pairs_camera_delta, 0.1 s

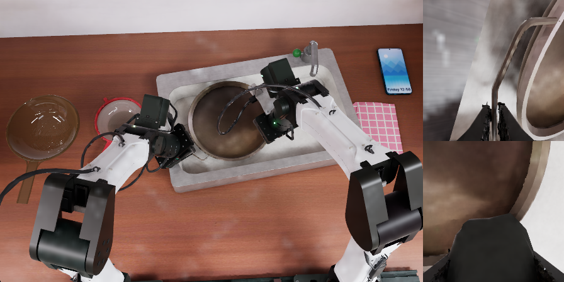R 153 -34 897, -5 17 98, 86 -50 13, 47. L -55 23 918, 49 12 86, 72 -61 -33, 4. Camera 909, -1 -38 -93

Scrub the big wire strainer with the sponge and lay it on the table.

R: position x=-18 y=+35 z=-15 rotation rx=-4.5 ry=+3.9 rz=+4.4 grip=-42 | L: position x=+0 y=+0 z=+0 grip=-4
